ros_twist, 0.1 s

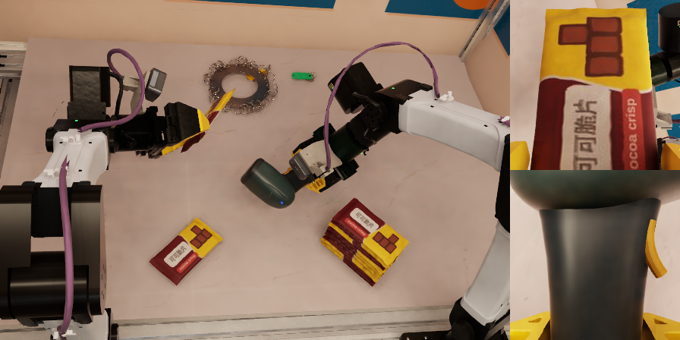R 312 -60 109, 0 51 -86, 79 53 32, 38. L 325 152 215, 28 -93 -26, -34 -35 87, 66. Camera -239 205 887, 58 -18 -80, -10 -98 14

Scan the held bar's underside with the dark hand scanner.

right_twist: {linear: {x: 0.002, y: 0.001, z: -0.005}, angular: {x: -0.01, y: 0.05, z: -0.01}}
right_gripper: {position: 0.000}
left_twist: {linear: {x: 0.000, y: 0.000, z: 0.000}, angular: {x: 0.00, y: 0.00, z: 0.00}}
left_gripper: {position: 0.024}
